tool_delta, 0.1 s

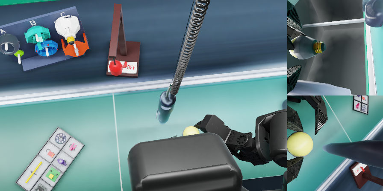R 153 1031 178, -49 82 29, 52 0 86, 54. L 142 1040 161, 51 -20 84, -86 -2 51, 76. Camera 1217, 0 96 29, 100 0 0

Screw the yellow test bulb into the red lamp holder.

R500500500500500500486 L499501508500500500499
